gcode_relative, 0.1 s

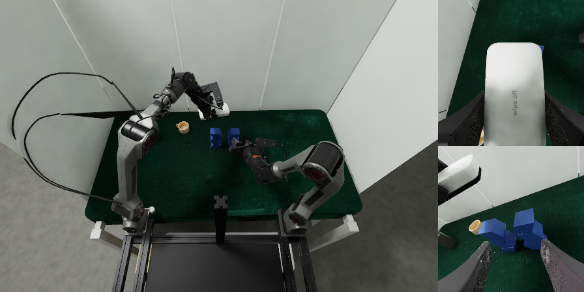R 300 -104 168, 88 33 -34, 16 -88 -45, 60. L 408 13 243, 20 -45 -87, -96 -26 -8, 60. Camera -242 -12 941, 56 0 -83, 0 -100 0

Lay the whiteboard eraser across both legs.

T1 G91 G1 X0.0 Y0.0 Z0.0 A0.0 B0.0 C0.0 S60.2
T2 G91 G1 X-2.0 Y-5.6 Z-14.2 A-0.3 B0.8 C-2.6 S49.3
